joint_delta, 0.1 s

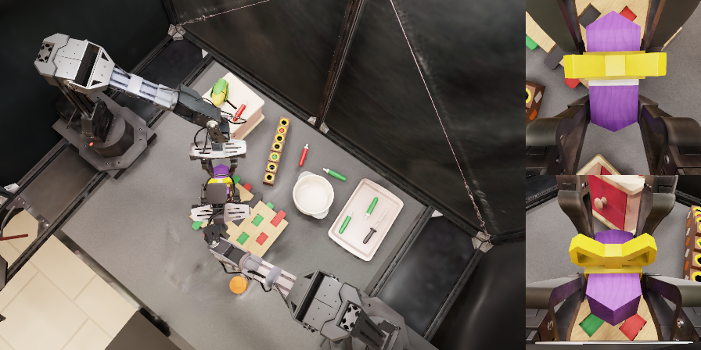R joints 8 30 8 -78 46 111, 74 86 99, 63 56 -54, 67 -74 1, 48. L joints 28 5 26 -20 57 -91, 108 115 93, -24 -20 -95, -65 76 0, 42. Camera -63 -174 1107, 22 18 -96, 61 -79 -1

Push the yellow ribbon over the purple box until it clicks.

R484510485494490494458 L489496490485494494458
